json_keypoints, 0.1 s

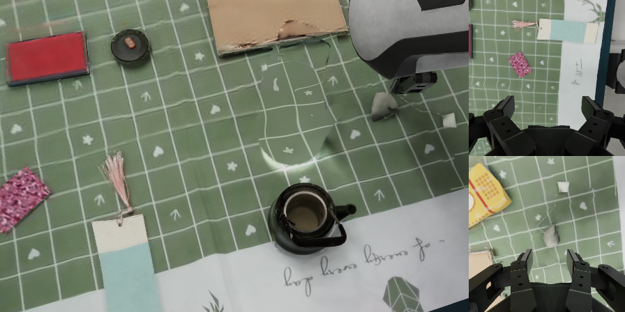R 428 -305 117, -1 0 -100, -97 24 1, 44. L 334 248 312, 0 -2 -100, -100 -3 0, 85. Camera 120 10 783, 35 -10 -93, -29 -96 0
{"right": {"points": [428.9, -305.0, 237.3, 459.3, -312.5, 117.1, 397.2, -297.1, 117.5]}, "left": {"points": [333.6, 250.2, 431.6, 281.5, 246.2, 311.5, 386.5, 248.9, 311.8]}}

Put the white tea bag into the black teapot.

{"right": {"points": [428.7, -304.9, 209.1, 459.5, -311.2, 89.0, 396.9, -298.4, 89.2]}}
